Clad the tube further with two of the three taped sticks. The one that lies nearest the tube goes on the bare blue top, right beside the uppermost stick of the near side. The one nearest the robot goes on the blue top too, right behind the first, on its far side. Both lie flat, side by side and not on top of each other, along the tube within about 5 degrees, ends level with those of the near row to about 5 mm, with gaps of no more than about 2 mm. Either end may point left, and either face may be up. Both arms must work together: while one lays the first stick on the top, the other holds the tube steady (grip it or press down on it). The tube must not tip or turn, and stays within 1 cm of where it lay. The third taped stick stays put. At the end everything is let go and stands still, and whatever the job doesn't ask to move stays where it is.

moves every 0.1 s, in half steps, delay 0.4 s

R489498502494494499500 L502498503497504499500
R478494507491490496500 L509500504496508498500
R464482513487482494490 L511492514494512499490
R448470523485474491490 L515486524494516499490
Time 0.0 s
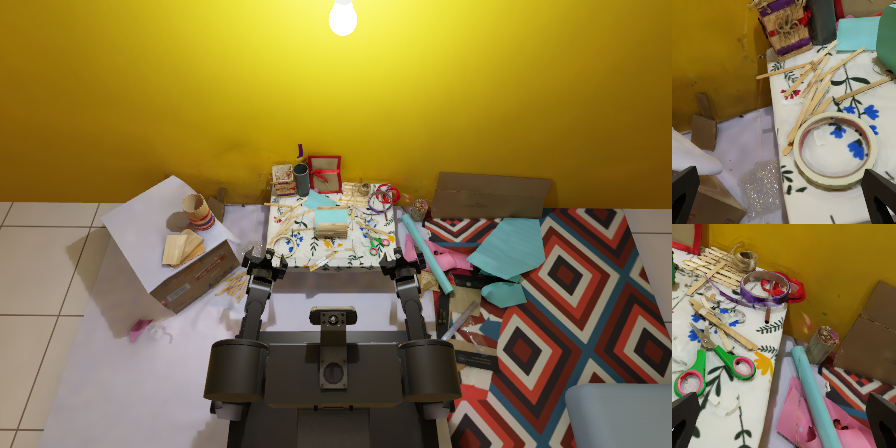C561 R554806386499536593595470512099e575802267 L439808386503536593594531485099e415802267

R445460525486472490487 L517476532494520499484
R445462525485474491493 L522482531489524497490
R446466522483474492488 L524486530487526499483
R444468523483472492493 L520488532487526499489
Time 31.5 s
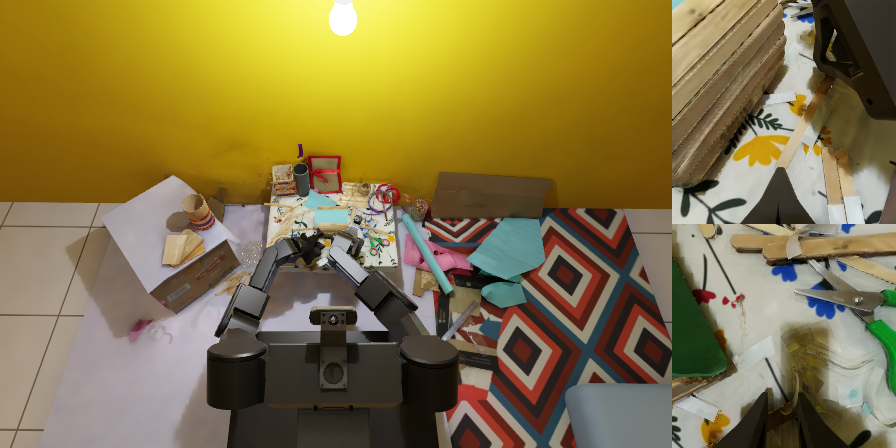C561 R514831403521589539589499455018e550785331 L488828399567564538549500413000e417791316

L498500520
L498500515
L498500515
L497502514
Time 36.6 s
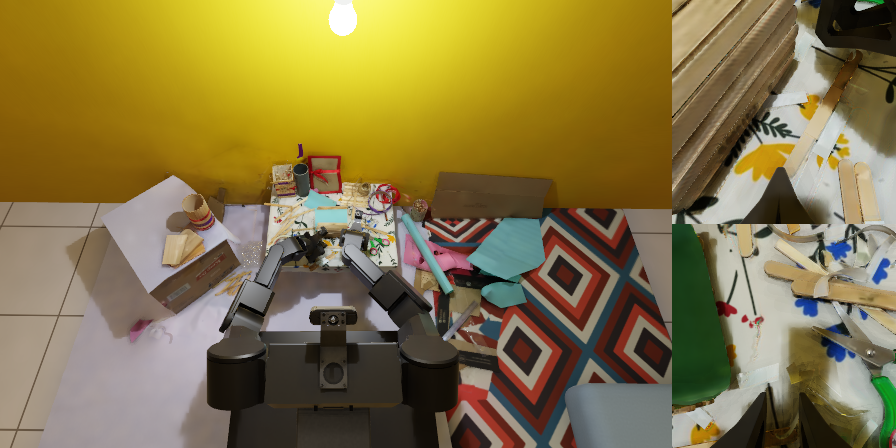C561 R517830407508589544598501479019e560784331 L490832402563567538550502413000e419790319

R506516491 L533510484
R506516491 L533510484
R506516491 L533510484
R505516492 L533510484
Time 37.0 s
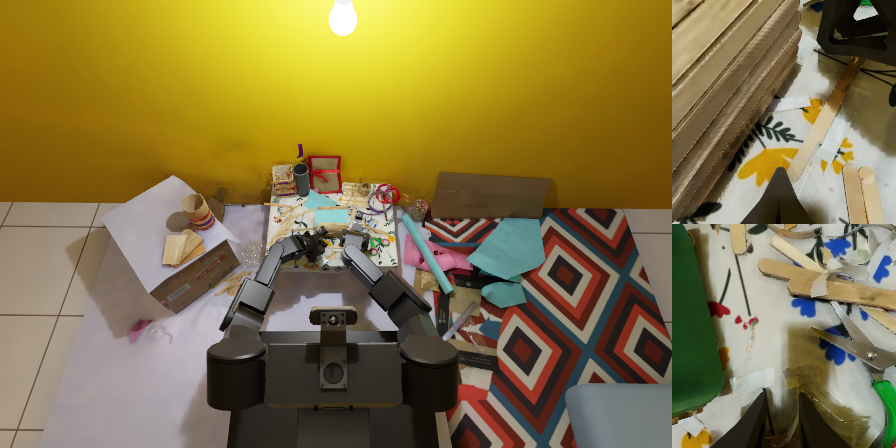C561 R517831407509589544598501479019e560785330 L490832403564566538550502413000e420789320

R505514492 L533510484
R502508496 L533510484
R502506496 L533510484
R502506496 L533510484
R502506496 L533510484
R502506496 L533510484
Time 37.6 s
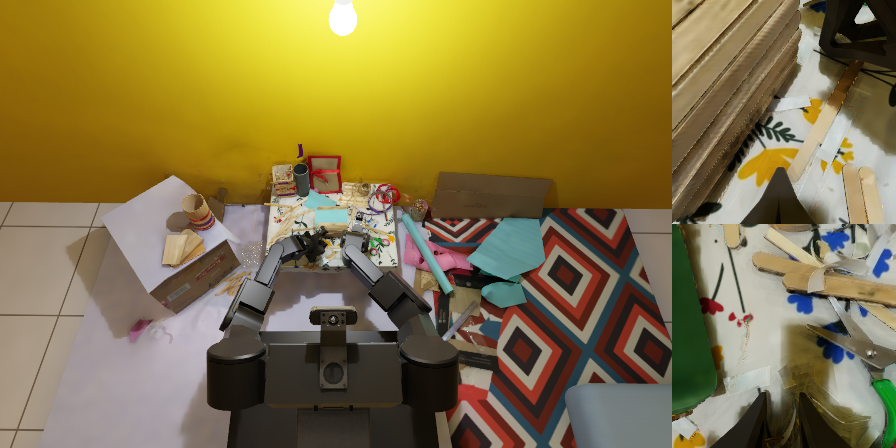C561 R518832407509590543598500478019e560785330 L490832403564566538550502413000e420789320

R502506496 L533510484
R502506496 L533510484
R502506496 L533510484
R502506496 L533510484
R502506496 L533510484
R502506496 L533510484
R502504496 L516508492
R502502496 L500506500
R503502498 L502486499
R502502499 L505466497
R501502497 L514460496
R501502497 L529452494506502494500
R501502497500500500491 L554456488506504491500
R502502499500500500491 L562466482505506490500
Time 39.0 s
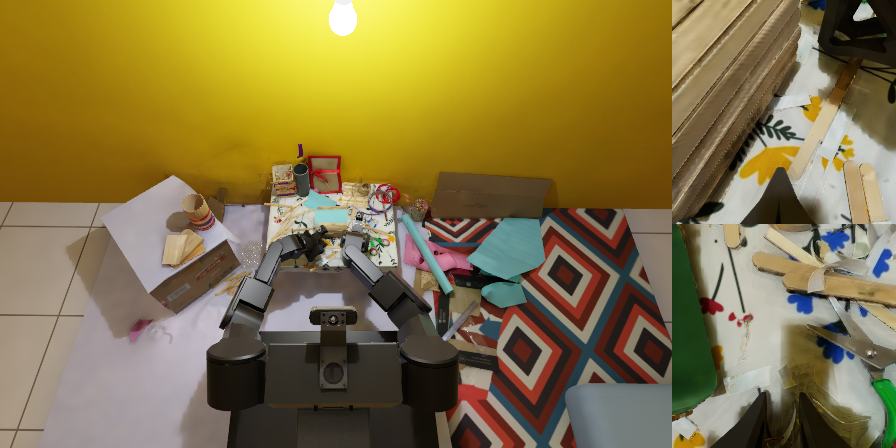C561 R518832407509590543598500478019e560785330 L489832403564568535548500412000e419788321

R501504497500498500495 L564476478504506491500
R498502497 L561478481504506491500
R498502497500498500491 L553482483504508491500
R498502497500498500491 L544490487504506491500
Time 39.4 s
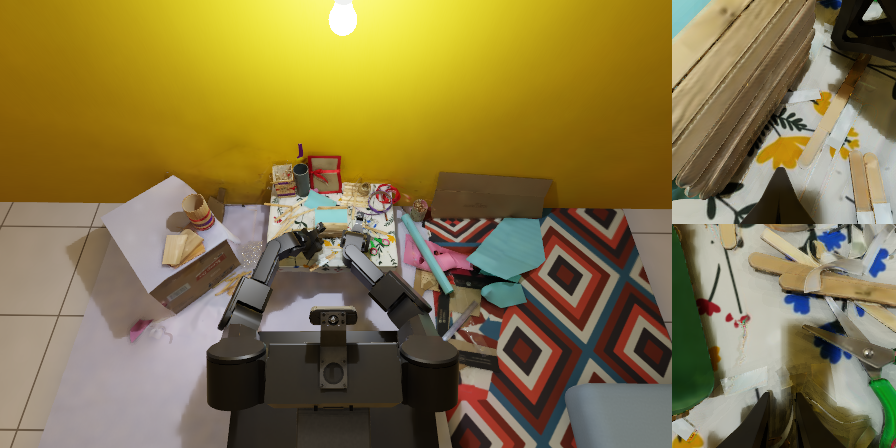C561 R518832407510590543597501477012e560785330 L487829403561571537550502414000e419788321

R498502497 L540490489504506491500
R498502497 L538498485503506493500
R498502497 L538504485501506494500
R498502497 L538500485501506494500
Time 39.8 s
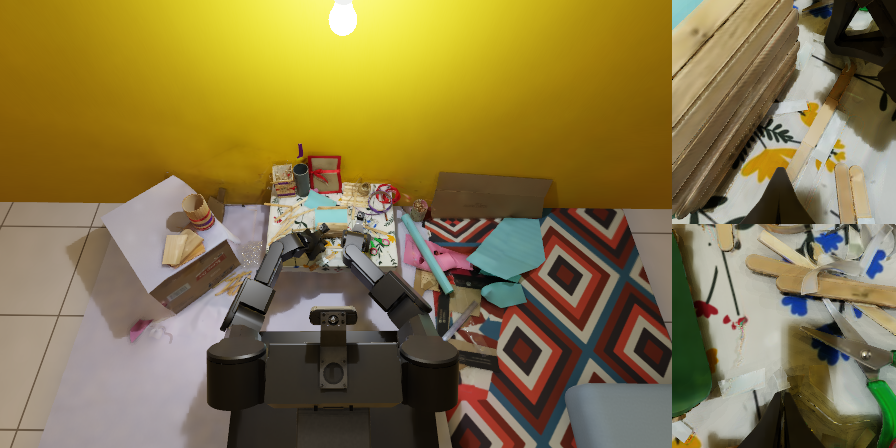C561 R519832407510590543597501477002e560785330 L490828402562570537550501414000e420789320

R498502497 L538496485501506494500
R498502497 L541488486503506493500
R498502497 L541486486503506493500
R498502497 L541486486502506492500
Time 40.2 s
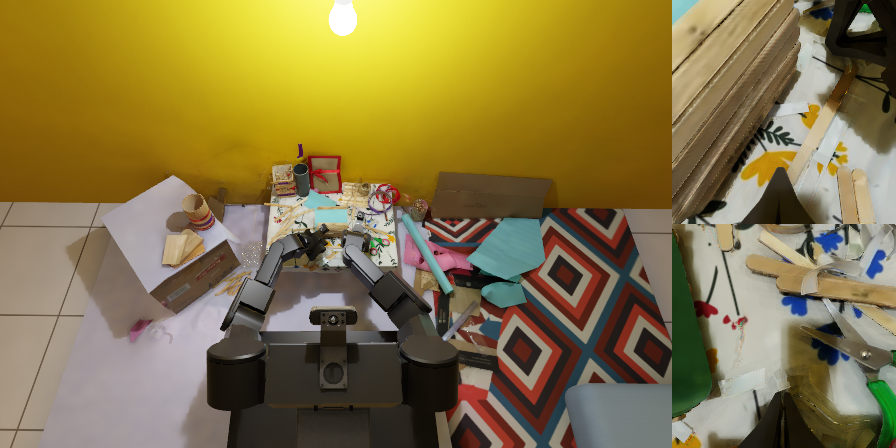C561 R519832407510590543597501477002e560785330 L490829403562569537550501414000e420789320

R498502497 L541486486502506492500
R498502497 L533490489501504494500
R498502497 L519490493
R498502497 L510492496
R498502497 L504494500
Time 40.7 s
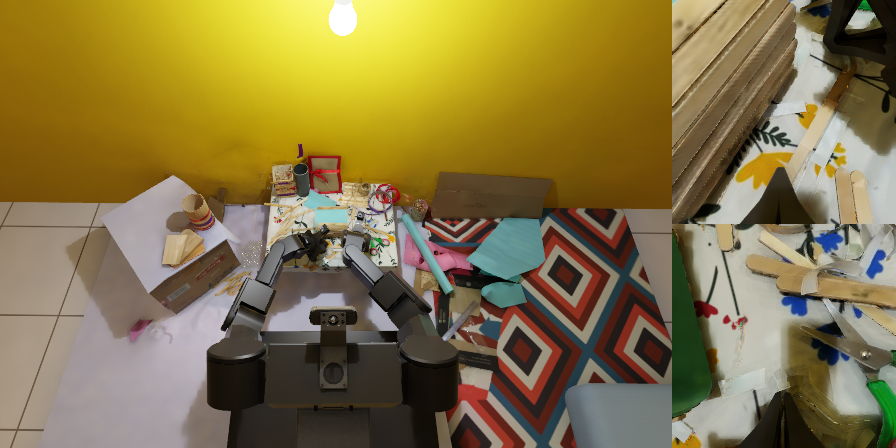C561 R519832407510590543597501477002e560785330 L492830402563569537550501413000e421790320

R498502497 L503498501
R498502497
R498502497
R498502497
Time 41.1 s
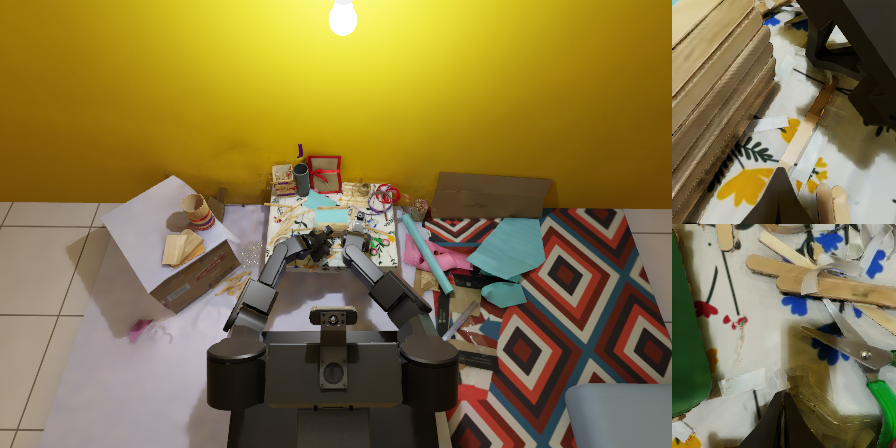C561 R519832407510590543597501477002e560785330 L495829401564567536549501413000e422790320

R498502497
R498502497
R498502497 L499500503
R498502497 L500500504
R498502497 L499504506
R498502497 L499506506
R498502497 L496510505
R498502497 L496510505
R498502497 L498508504
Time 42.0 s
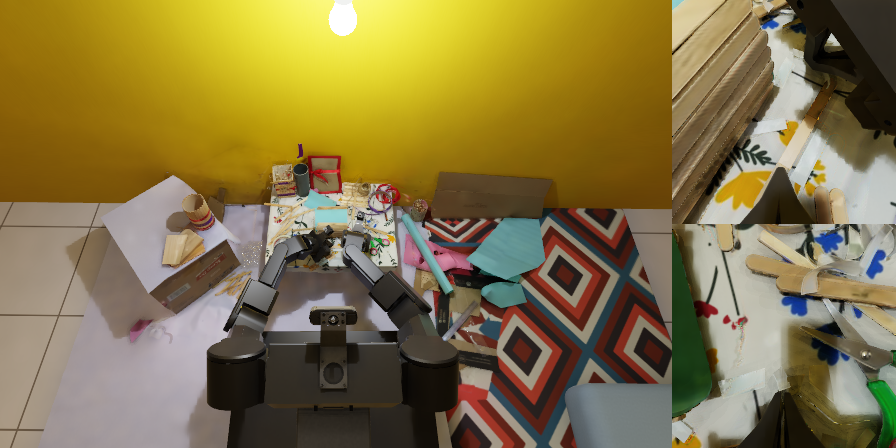C561 R519832407510590543597501477002e560785330 L495829401565567536548501412000e422790320

R497502495 L498508504
R498502497 L499508506
R498502497 L496508505
R498502497 L496508505
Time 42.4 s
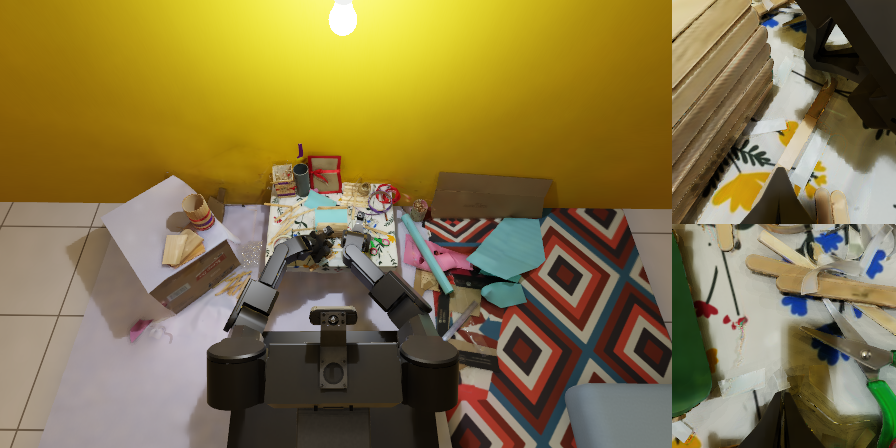C561 R519832407510590543597501477002e560785330 L495830401565566536549500413000e422790320

R498502497 L496508505
R498504497 L496508505
R498502497 L496510505
R497502495 L494508506
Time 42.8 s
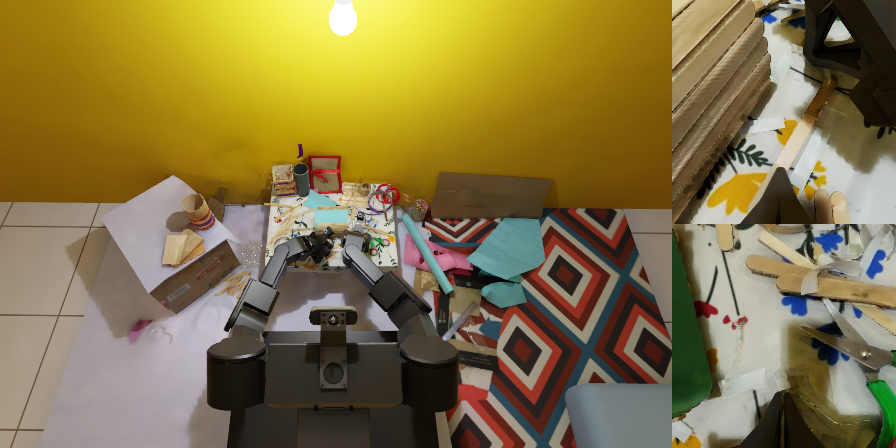C561 R519832407510590543597501477002e560785330 L496831401565566536548500412000e423790320

R498502497 L496508505
R498502497 L495510503
R498502497 L495510503
R498502497 L495510503
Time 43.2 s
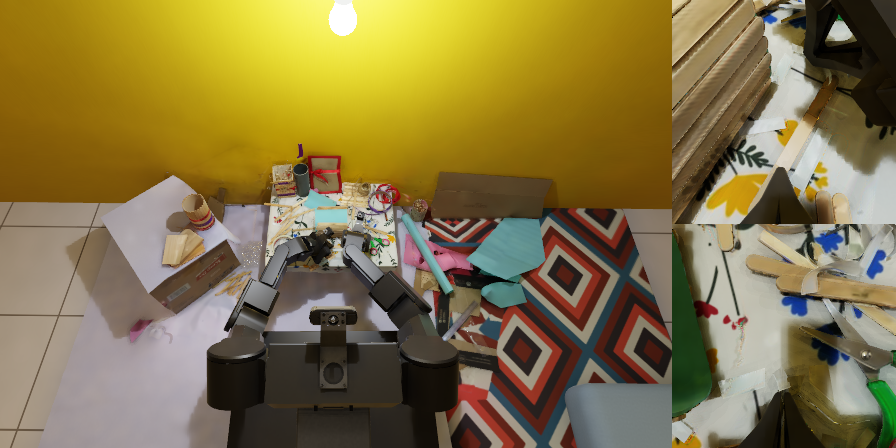C561 R519832407510590543597501477002e560785330 L496831401566566537548500412000e423790320

R498502497 L495508503
R498502497 L496508500
R498502497 L496508500
R498502497 L496508500
R498502497 L496508500
R498502497 L496508500
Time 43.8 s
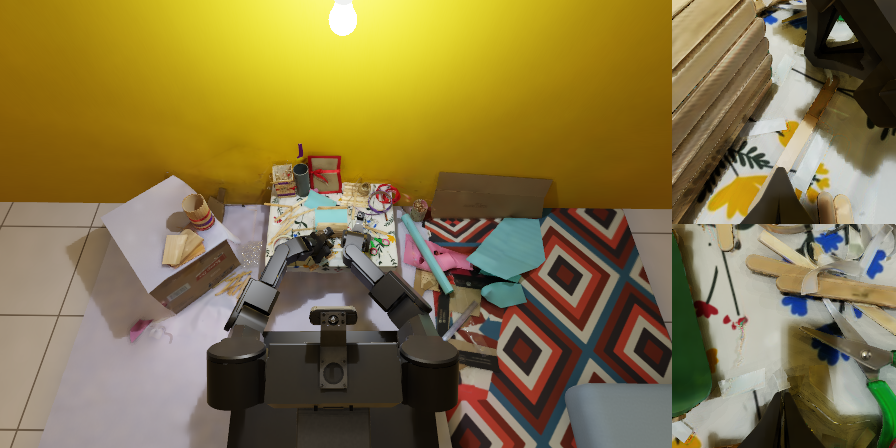C561 R519832407510590543597501477002e560785330 L496831401566566536548501412000e423790320

R498502497 L494508499
R498502497 L494508499
R498498497 L494510499
R498492497 L494512499
R500486496 L494512499
R502480496 L494512499
R504478500 L494512499
R511478503 L493512497
R512476504 L493512497
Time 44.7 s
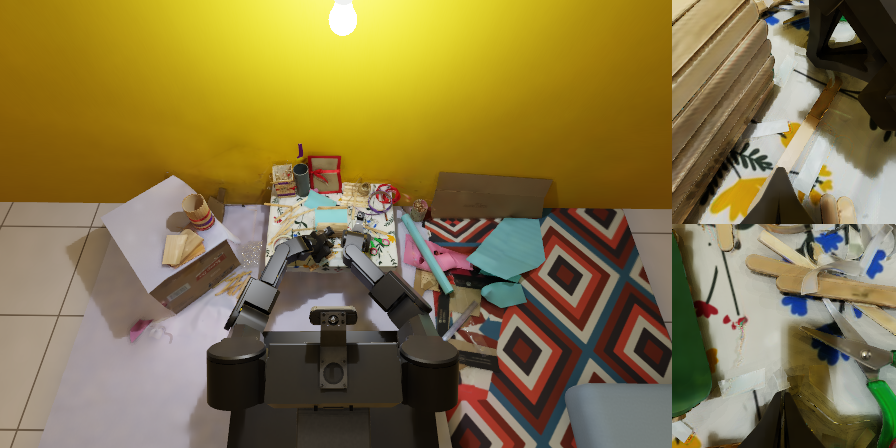C561 R519832407510590543597500477002e560785330 L496831402566566537548501412000e423790321

R516476507 L491512496
R519476512 L491510496
R520474513 L489510497
R519474512 L489510497
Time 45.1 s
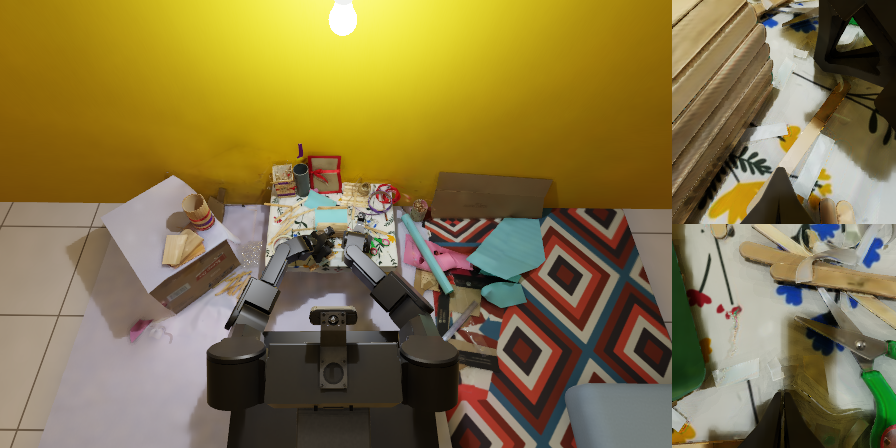C561 R519832405509591541597500478001e561785330 L497831402566566536548501412000e423790321

R517476513506500498499 L487510499
R516476514506500498499 L487510499
R516476514506500498499 L487510499
R514474515506500498499 L487510499
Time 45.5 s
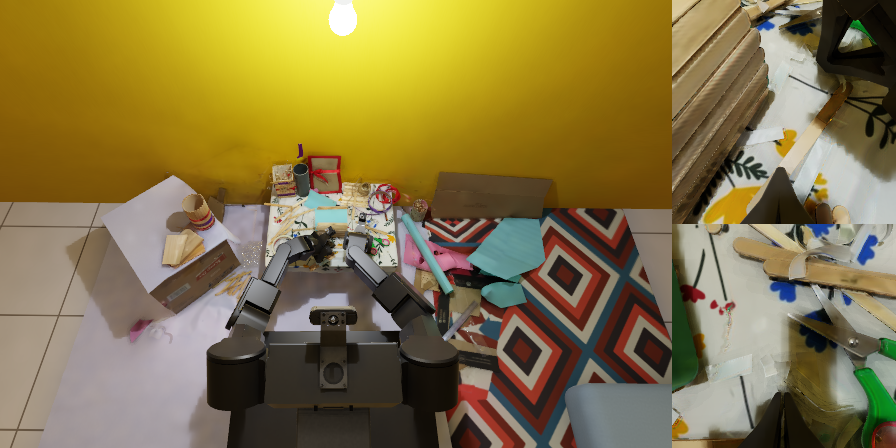C561 R520832405508591540598500479001e563785329 L497831402566565536547501412000e424790321

R514476515506500498499 L487510499
R512476516506500498499 L486510500
R510482512 L486510500
R507486512 L486510500
R505488511 L485512498
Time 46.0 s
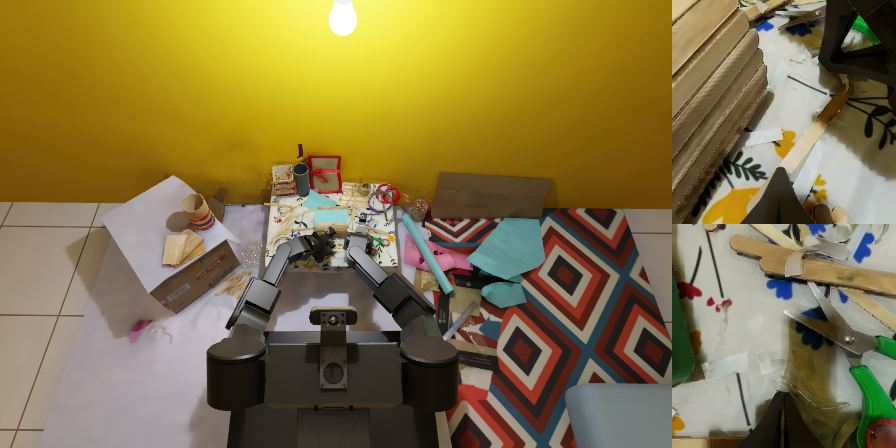C561 R521832404508591540598500479001e563785329 L498831401566565536547501412000e424790321

R502488511 L486512500
R501490509 L485512498
R502492506 L485512498
R499496503 L485512498
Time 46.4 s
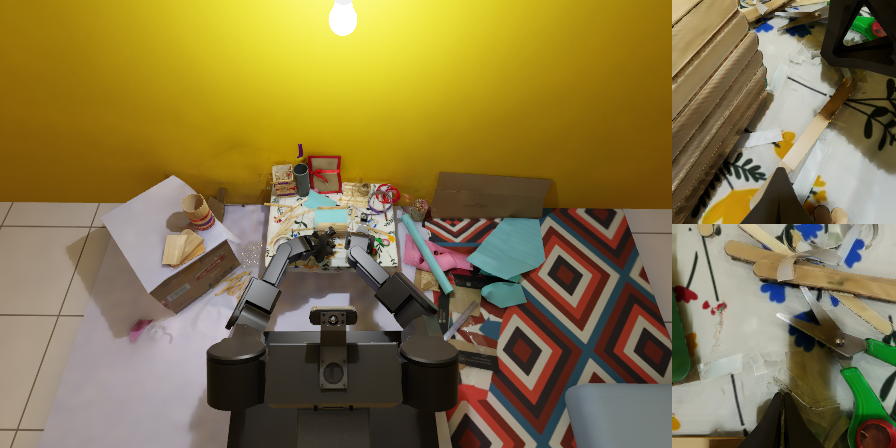C561 R522831404509591541598500479001e565785329 L498831402567565536547501412000e424790321

L485512498
L486512497
L485512498
L480514498
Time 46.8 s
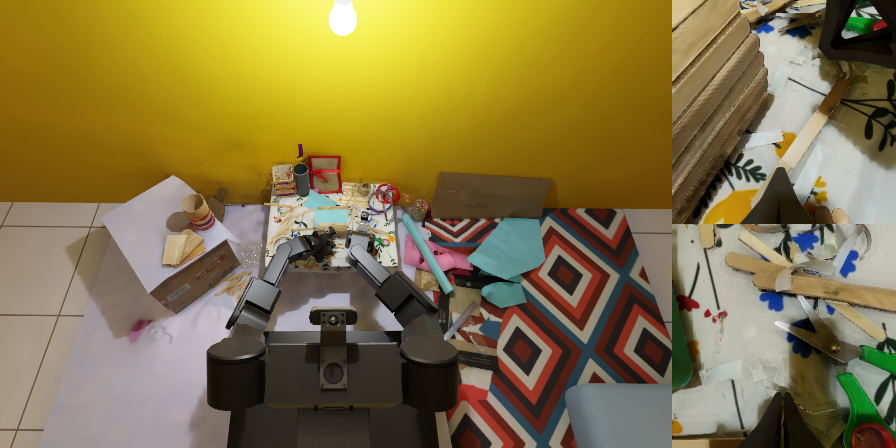C561 R522830405509591542598500479001e565784329 L498831402567565536547501412000e424790321

L476516499
R503500501 L473518498
R507500500 L468518499
R513500499 L468518499
R518502498 L468518499498498504500
R517504497 L471518499496498505500
R508506495 L472516501498496504500
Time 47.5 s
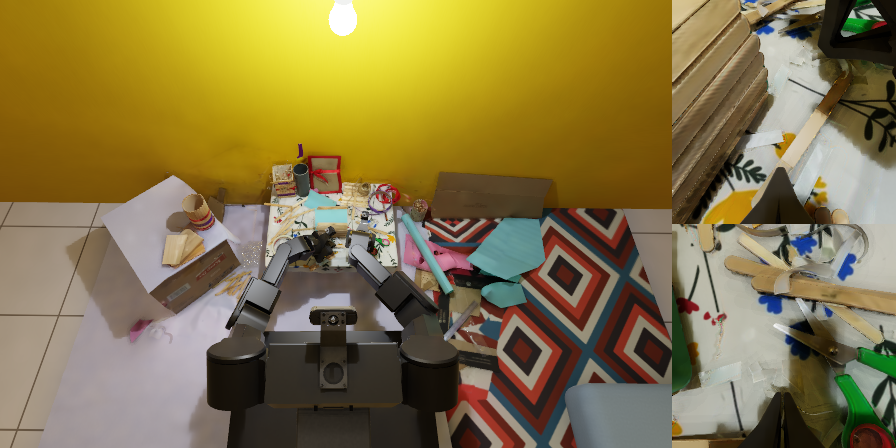C561 R523830406509590542598500479001e565784329 L498831402567565536547501412000e424790321

R483506492 L477512500
R475506490 L477512500
R473506491 L477512500
R479506492 L477512500
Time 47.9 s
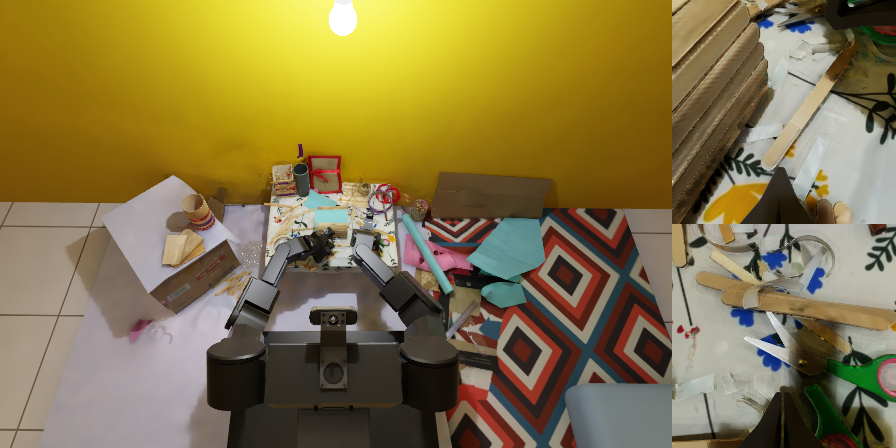C561 R528829407511590543597498477001e568784329 L497832401567565536546501411000e423790321

R483506492 L477512500
R491504494 L477512500
R495504496 L477512500
R498504497 L477512500
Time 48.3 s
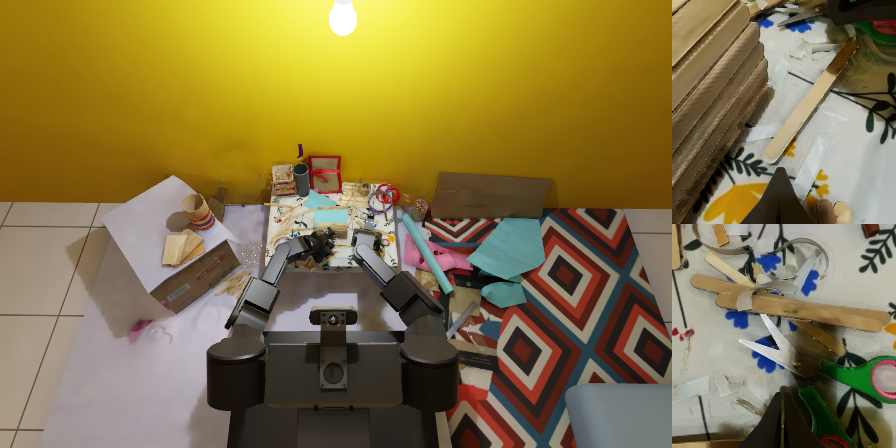C561 R528829407511590543597499478001e568784329 L497832401567565536546501411000e423790321

R498504497 L477512500
R498504497 L477512500
R498504497 L478512499
R498504497 L478512499
R501504497 L477512500
R501504497 L477512500
R501504497 L477512500
L478512499
L477512500
L477512500
L478512499
L477512500
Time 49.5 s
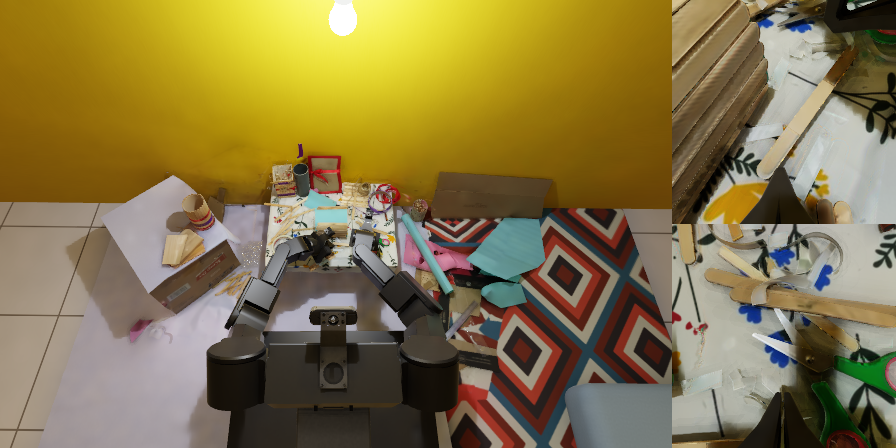C561 R526829406510590543598500478001e567784329 L497832401567565536546501411000e423790321

R500496500 L472506494
R500492500 L468498487
R501488502 L462484481498502501500
R500482504 L466470479499508498500
R497484507504492500499 L478462476502518496520
R494486509504482500499 L493452474506526494520
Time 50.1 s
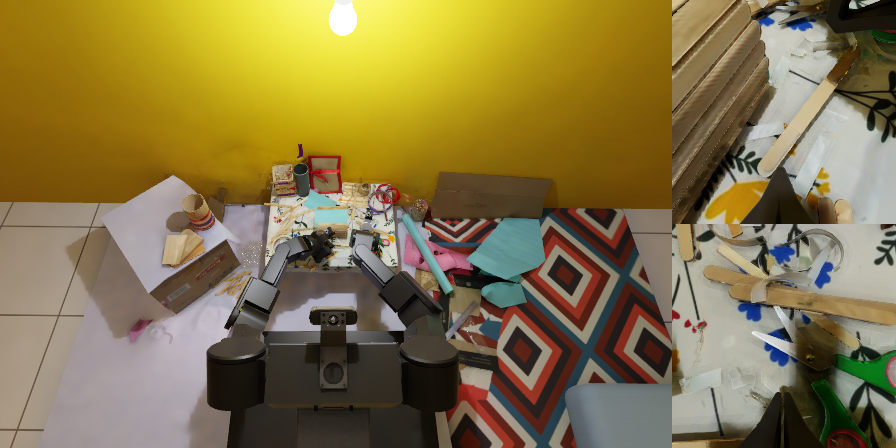C561 R526830406509590542598500478001e567784329 L496832401566566536547501412000e422789321

R492488505503476498499 L507454484506532491534
R500492504502474496499 L517456497510534489520
R500492507503476498499 L522460517509530492511
R501488509503478498499 L523468521508526497500
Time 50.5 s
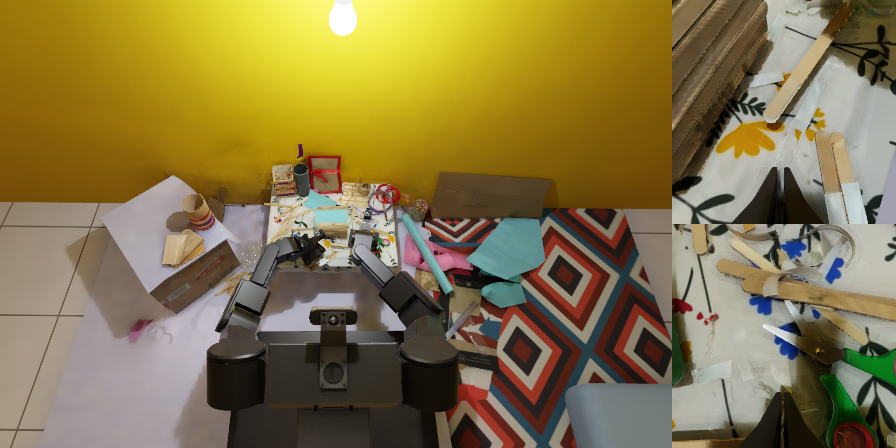C561 R524829405506591542598501482001e568784329 L487832396566570528541499409011e417788320

R504488507503488498499 L535474518505514497500
R511488510 L547474518506506494500
R509488511 L553470509506506491500
R508488509 L551466510507506493500
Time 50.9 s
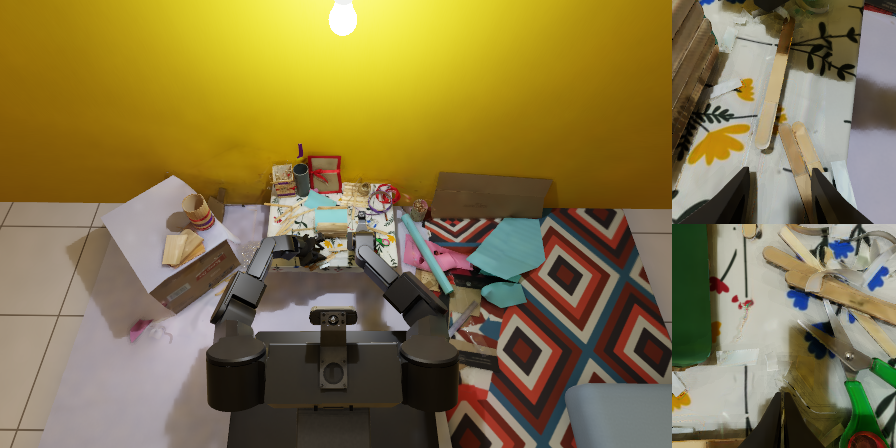C561 R521829405498591542600501501001e571783328 L488830393573567514520499402037e414784324

R508488509 L543464516507504493500
R508488509 L545464515507504493500
R508490509 L543466513507504493500
R506490510 L544466510507504493500
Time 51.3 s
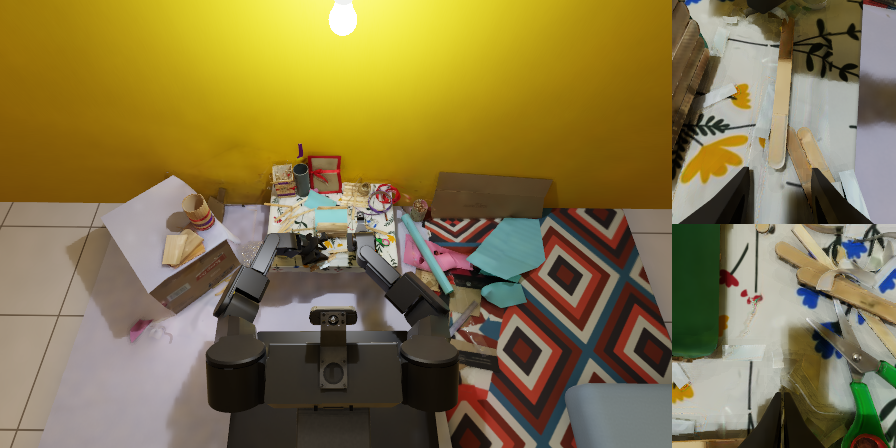C561 R520829404497591542600501504001e572783328 L491831394572568511517498402037e417782328

R503492508 L542466511507504493500
R499496503 L541466509507506493500
L536468508506506494500
L531468509506504494500
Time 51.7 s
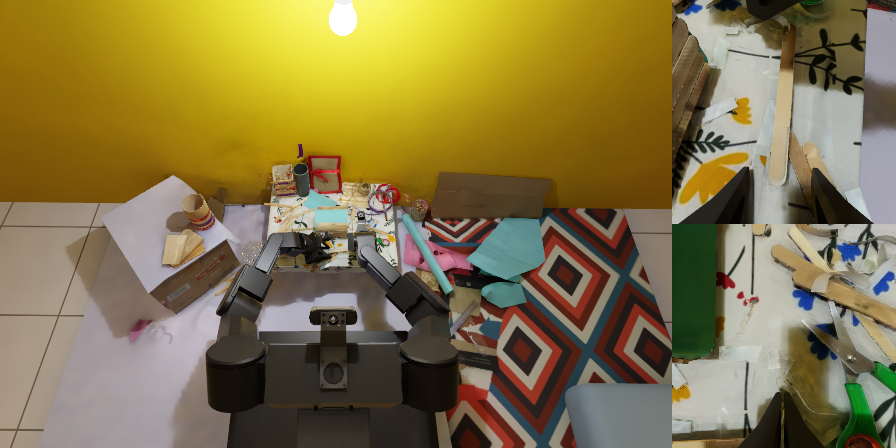C561 R521829405497590542600501504001e573782328 L493831394572568512518498402037e418782329

L529466508505504492500
L529466508506504491500
L527466509506504491500
L527466509507504493500
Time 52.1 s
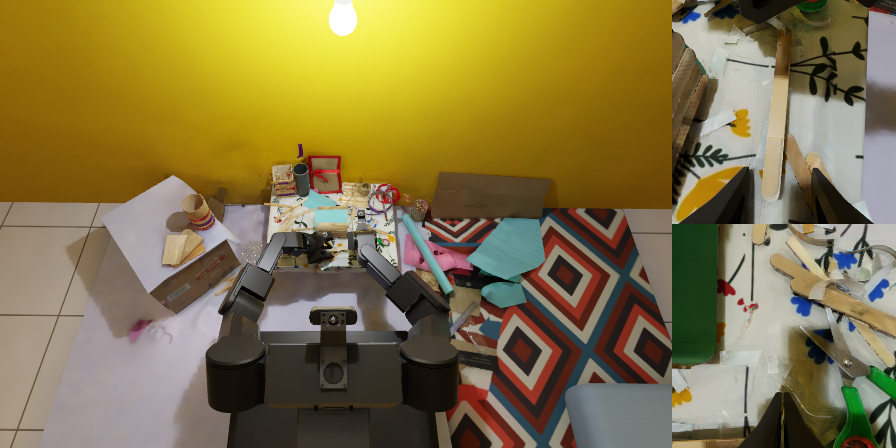C561 R521828406498590543600501504001e573782329 L495831395572568512517499402037e420782330

L522468509506504494500
L516474507505504497500
L509484504
L506492501
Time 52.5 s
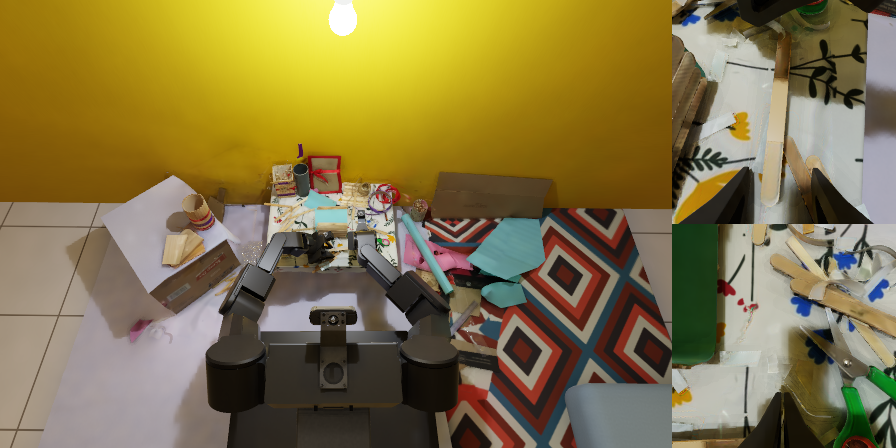C561 R521828406498590543600501504001e573782329 L496831395573568512517499402037e420782330

L504498500
hold
hold
hold
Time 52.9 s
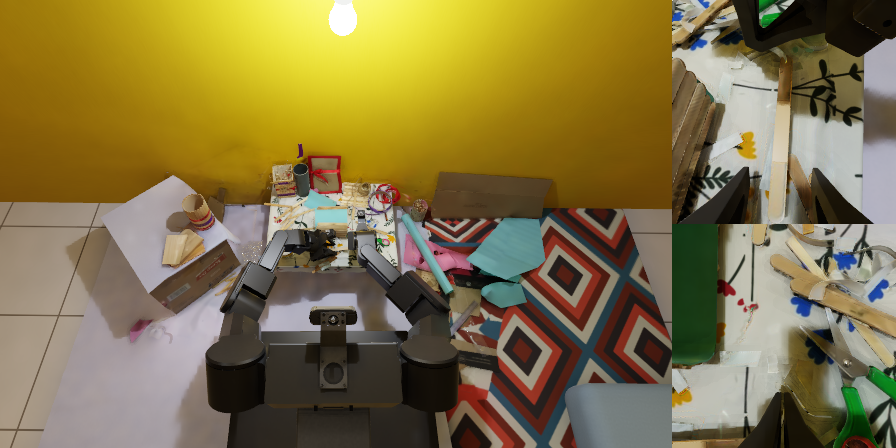C561 R521828406498590543600501504001e573782329 L498828396574566512516501401037e421781331

hold
L500504500500500500487
L498508501500500500487
L497510502500500500469
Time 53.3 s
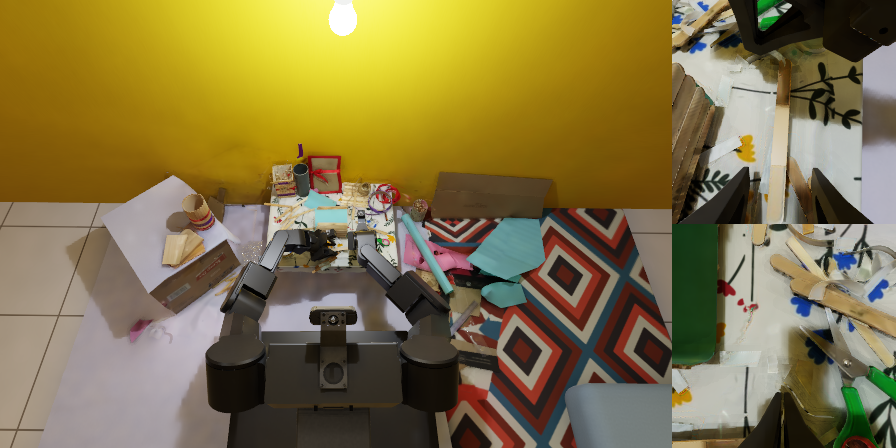C561 R521828406498590543600501504001e573782329 L499828396574566512516501401037e421781331

L497508502498498501477
L496508500497498502490
L494508499498498501493
L493510500498498501493
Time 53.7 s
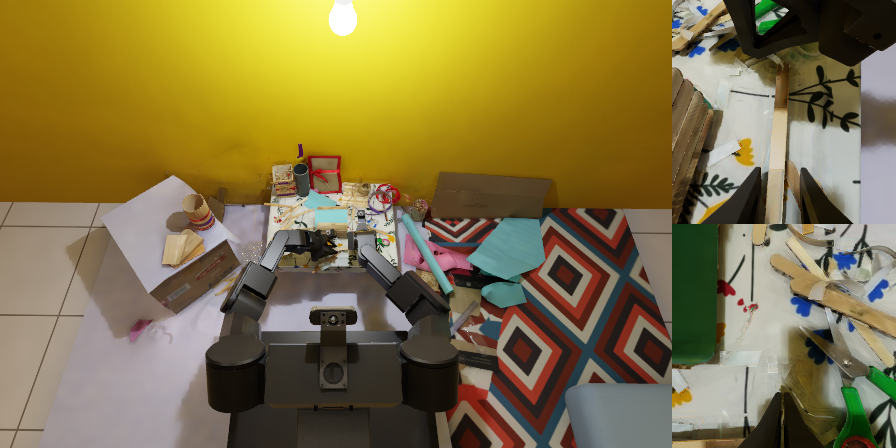C561 R521828406498590543600501504001e573782329 L499828396575565512515501401017e421781331

L494510499498498501493
R506498501 L489508497
R510498501 L485508498
R517496501 L479508497
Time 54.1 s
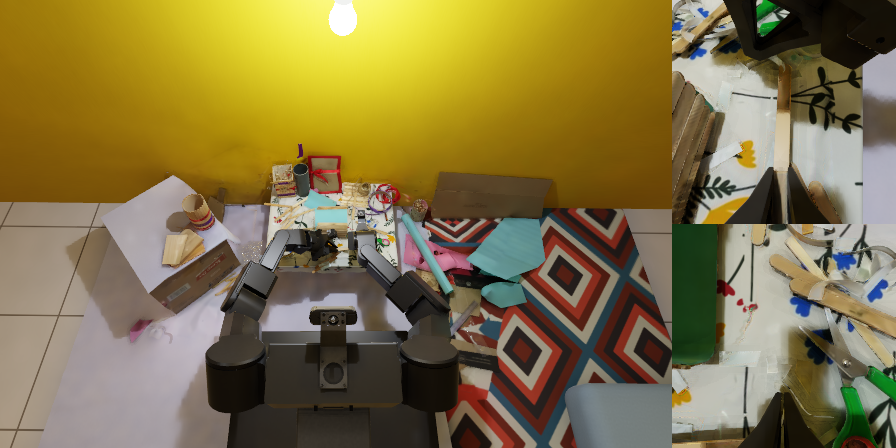C561 R521828406498590543600500504001e573782329 L500827396575565512515502401008e421781331

R523496502 L476508496
R520498502 L475510497
R523500502 L472512496
R527500505 L467512497
R527502505 L467512497
R528502504 L468514499
R528502504 L470514498
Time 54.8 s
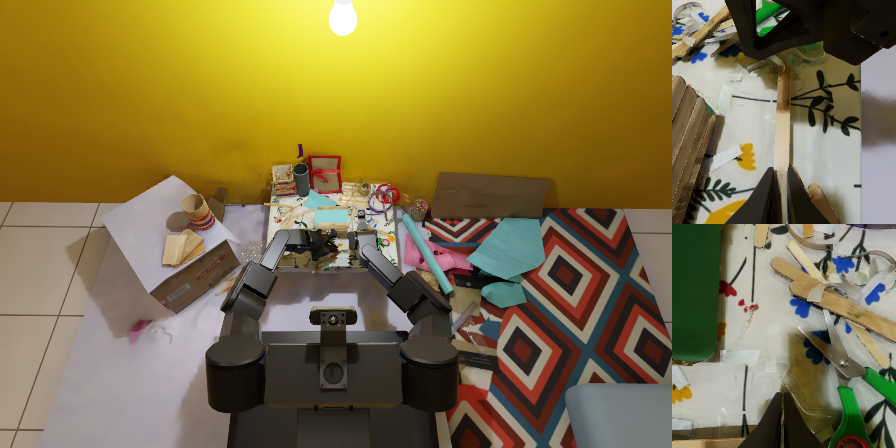C561 R521827406497590544600501506001e574782329 L500827396575564512514502401008e421781331

R528504504 L470514498
R528504504499506498499 L470514498
R528504504499506498499 L470514498
R527504505 L473516498
R528506504498506497499 L476516496
R528508504498506497499 L477516498
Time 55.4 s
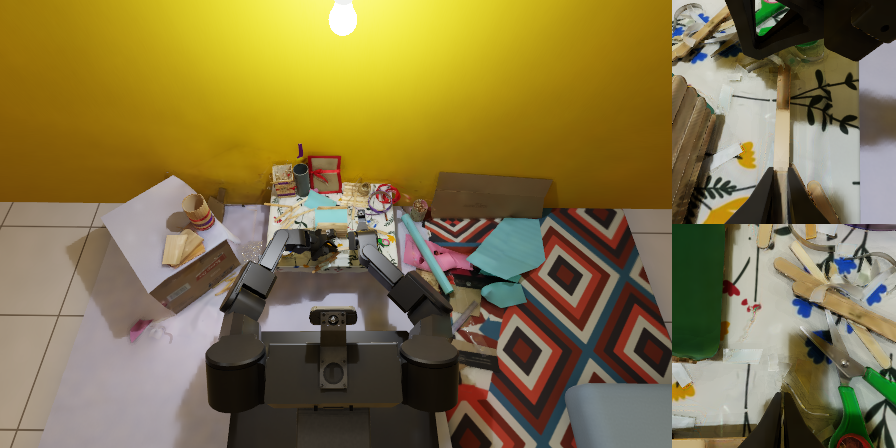C561 R521826405496590544600501507001e574781329 L499826396576564512514502401008e421781331

R527506505 L477516498
R527506505 L478516499
R527506505 L480516498
R525506506 L480516498
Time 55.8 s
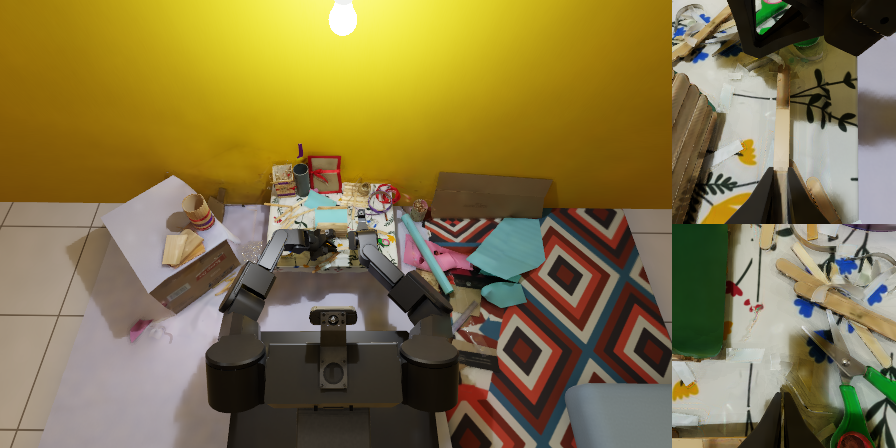C561 R521826405495590544600502507001e574781329 L499826396576564512514502401008e420781331

R522506505 L480514498
R522506505 L480514498
R521506503 L482514497
R519506504 L485514498
R493504500 L508504495
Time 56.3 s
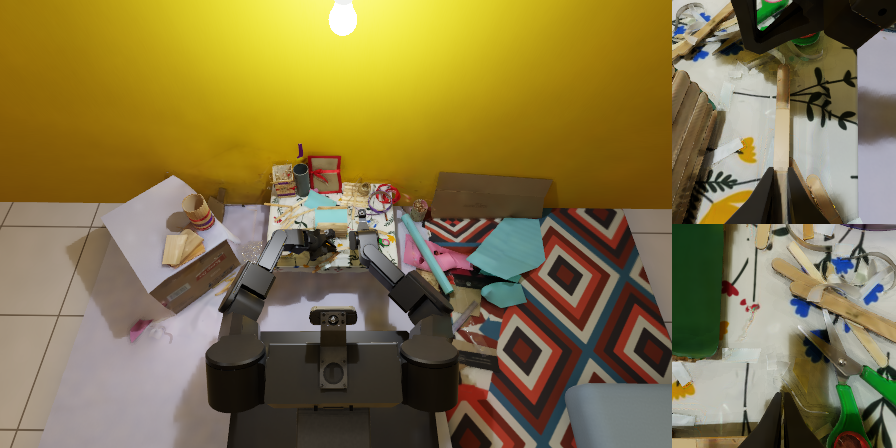C561 R522826405496590544600502507001e575781328 L498826396576564512514502401008e420781331

R472498496500494504499 L530490495
R472496496500496504499 L528488496
R485498498 L519490497
R489498497 L506496501
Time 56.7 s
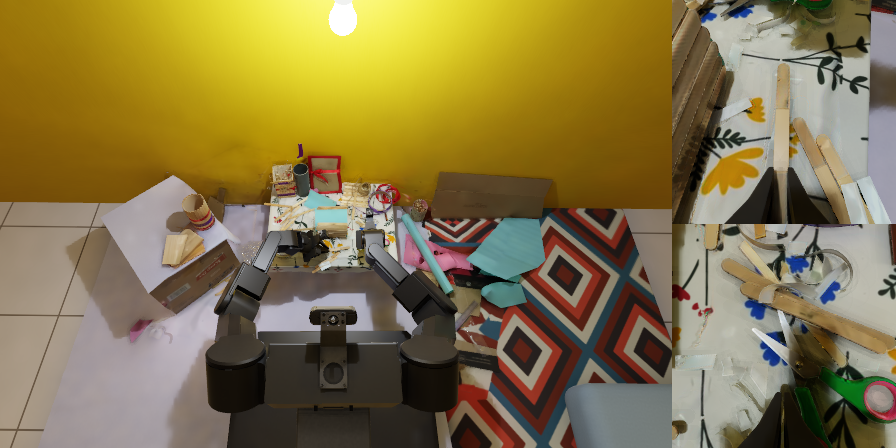C561 R529827406500590543600499502001e577781328 L492830396573567513517501402008e417781330

R494498499 L504496502
R496500498 L503496501
L501496502
L503496501
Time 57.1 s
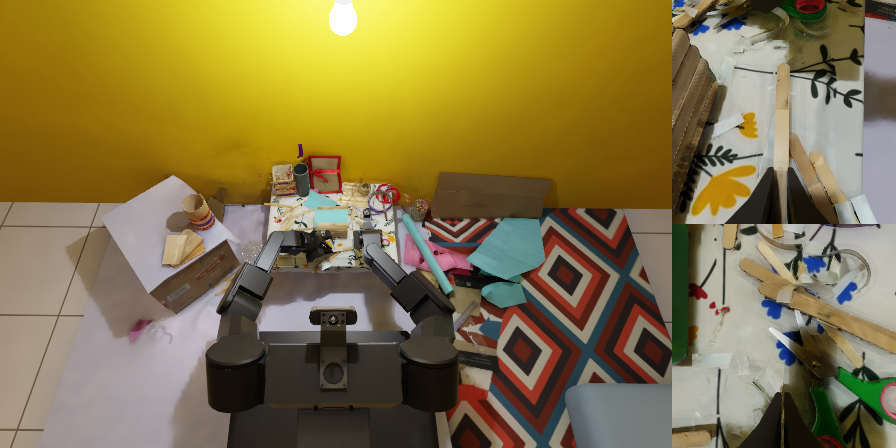C561 R526827406499590543600500503001e576781328 L495829396574566512516500401008e419781330

L503496501
L501496502
L501496502
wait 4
R487502501500512500499 L500500504510506501493
R474504504500526500499 L501500509523514502493
R458510505499530498499 L497500511527516505493
R467518504496532498499 L491494520529514505493
R490522506498522497499 L481496522525510506493
R503522508498512497499 L480500513516508507493
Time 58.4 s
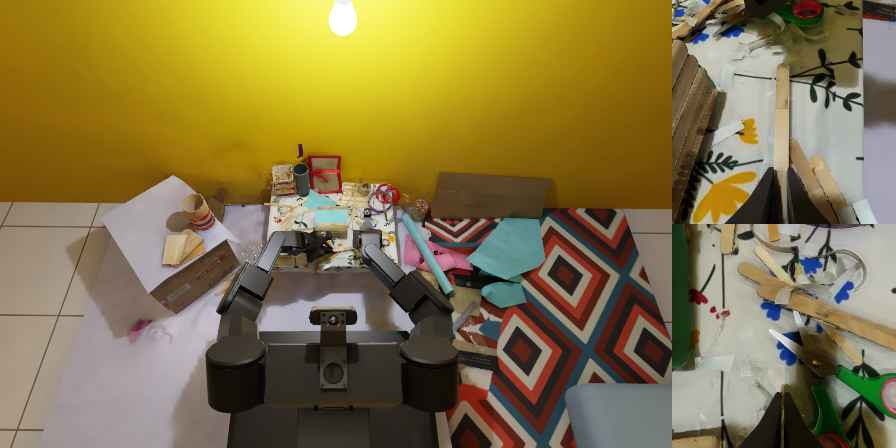C561 R524826406500590544600501497001e573782329 L496829395575564513513505401008e418781330

R514524508497508495499 L483502511508504505493
R518526505497506495499 L486500511
R513520501 L482502513
R513516501 L484504512
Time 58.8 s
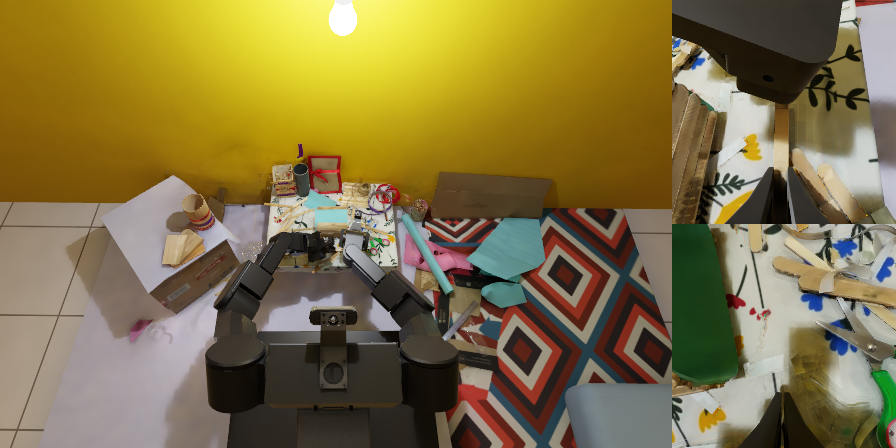C561 R516828406506590544598502482001e562784331 L497830397576563516503522402008e417778332

R513514501499504498514 L483504511502498503514
R512514500497504499513 L483504511502498503512
R511512498496504498511 L482504509500498504510
R512512497 L482504509
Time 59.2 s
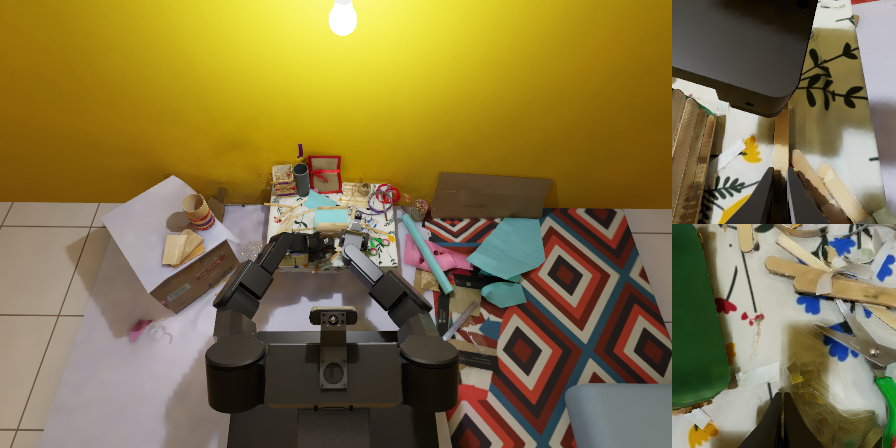C561 R517830407508590544598501480001e560784331 L498830396577562516501524403008e417778333

R511512498 L483502511
R511512498 L487502506
R509498499 L494494502
R504484500 L497484499
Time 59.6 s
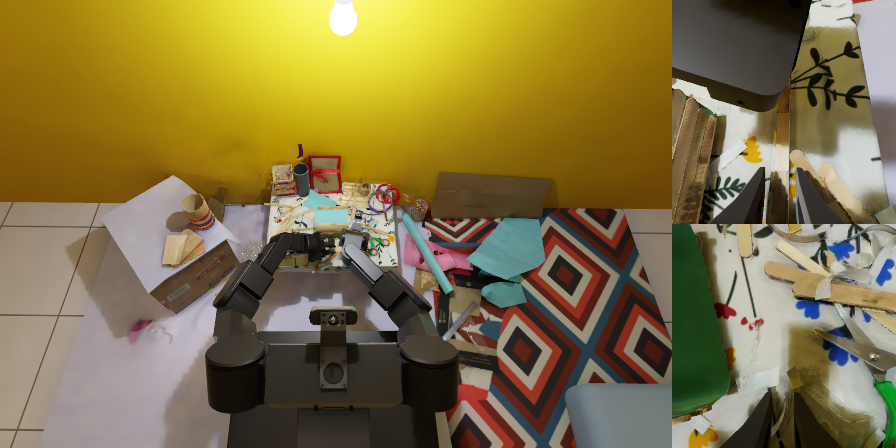C561 R517831408508589544598502479013e560784331 L498830397576562517501525403018e417778333

R502468503 L502464499
R500454504 L506444501
R498448508504484500500 L500426504501494494500
R503458508504470500500 L491418508497488492500
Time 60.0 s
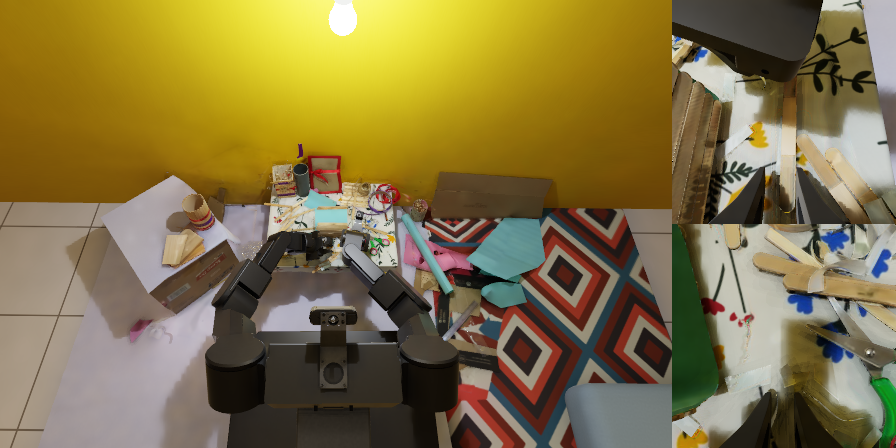C561 R518832407509591541597500477013e560784331 L495831398574565517501524403018e416777333

R508474502503478498500 L492440505499492491500
R506478498502480496500 L490452499497492492496
R493478497502474499500 L487450494492488495500
R497474499502474499500 L487436501496486493500
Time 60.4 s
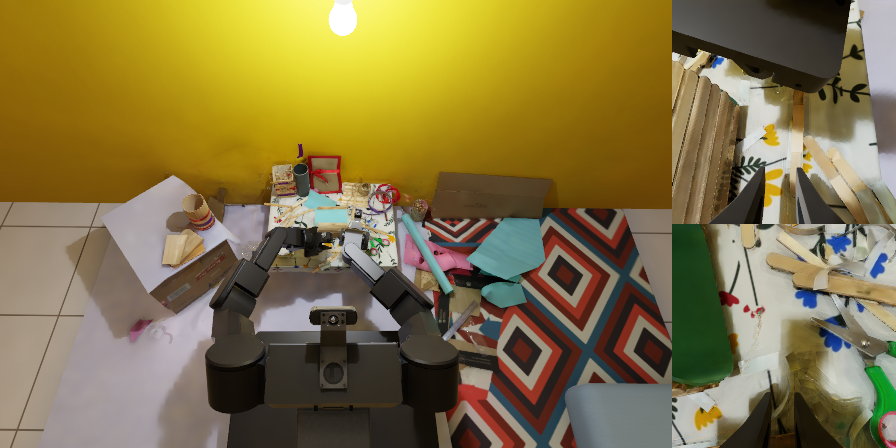C561 R517827406507591540599500484013e562783332 L494821399573566519505522403018e414777332

R506476501502474496500 L485438510495484492500
R501478502502470496500 L482444516492482491500
R500480500502476499500 L482454516493484493500
R500480500501474497500 L483466537492480491494
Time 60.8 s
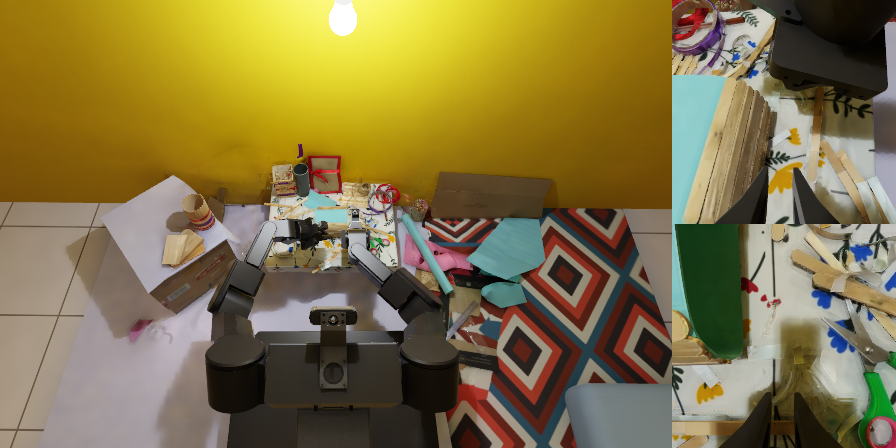C561 R516826404501592540600499500013e568781332 L490809401573564523513519403015e412778330

R496480498501466497500 L482472558489474490494
R501480502502476496500 L490478549491482494500
R507482503502480496500 L500492549493484493500
R497486499501472497500 L506508558491482489500
